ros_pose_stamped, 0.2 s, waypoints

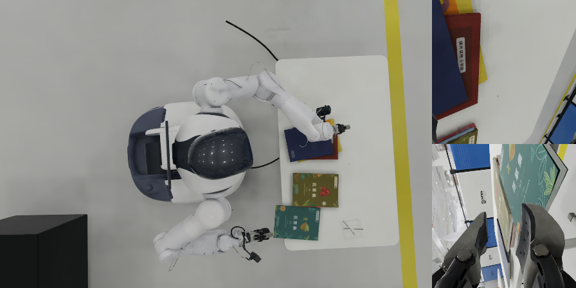R 273 -409 63, 98 6 -20, -20 -2 -98, 25. L 614 99 114, 58 10 -81, 79 14 59, 126. Camera 2 -28 2010, 1 4 -100, 100 -3 1
right_pose: {position: {x: 0.2728, y: -0.4092, z: 0.0626}, orientation: {x: -0.566, y: 0.530, z: -0.434, w: 0.458}}
right_gripper: {position: 0.0253}
left_pose: {position: {x: 0.6143, y: 0.0994, z: 0.1137}, orientation: {x: 0.609, y: 0.729, z: 0.238, w: 0.202}}
left_gripper: {position: 0.1255}

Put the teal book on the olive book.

right_pose: {position: {x: 0.2720, y: -0.4097, z: 0.0573}, orientation: {x: -0.561, y: 0.527, z: -0.438, w: 0.465}}
right_gripper: {position: 0.0240}
left_pose: {position: {x: 0.6144, y: 0.0997, z: 0.1137}, orientation: {x: 0.610, y: 0.729, z: 0.238, w: 0.201}}
left_gripper: {position: 0.1256}
